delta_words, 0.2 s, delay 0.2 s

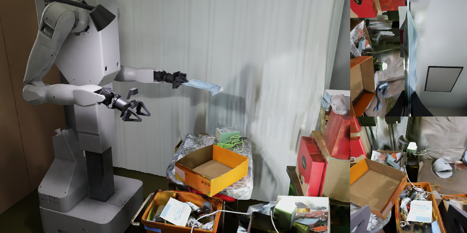R -144 517 1414, 87 36 -35, -36 -2 -93, 89. L 76 492 1948, 80 7 -60, 5 -100 -5, 6. Base. Camera 875, 0 34 94, 100 0 0

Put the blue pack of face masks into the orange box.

R right 0 tipaway 0 close 1 L left 14 down 1 away 15 tipaway 0 close 6 B517490500
